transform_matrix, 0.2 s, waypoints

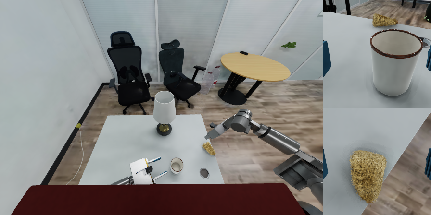R 389 -341 140, 18 11 -98, 54 -84 0, 74. L 200 0 131, 42 -88 -22, -90 -43 0, 74. Base. Camera 54 -5 799, 67 0 -75, -1 -100 -1
right matrix: 0.825 0.537 0.178 0.389 0.526 -0.844 0.108 -0.341 0.208 0.004 -0.978 0.140; gripper: 0.074
left matrix: 0.096 -0.904 0.416 0.200 -0.200 -0.427 -0.882 0.000 0.975 0.002 -0.222 0.131; gripper: 0.074
base: 0.000 0.000 0.000

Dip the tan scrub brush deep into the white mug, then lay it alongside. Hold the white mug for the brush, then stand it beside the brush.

right matrix: 0.825 0.536 0.177 0.389 0.525 -0.844 0.108 -0.341 0.207 0.005 -0.978 0.140
left matrix: 0.096 -0.904 0.417 0.200 -0.199 -0.428 -0.882 0.000 0.975 0.001 -0.221 0.131
